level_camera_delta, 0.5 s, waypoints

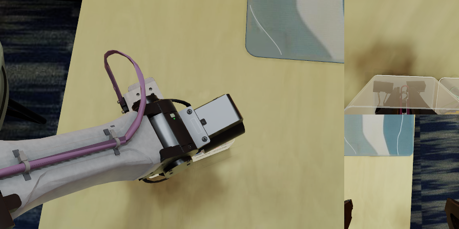R 359 484 197, 4 88 48, 100 -1 -6, 90. L -23 766 170, -9 96 27, 91 -3 41, 9. Camera 789, 0 96 27, 100 0 0

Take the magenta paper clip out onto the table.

R500500500 L502484499499500499496
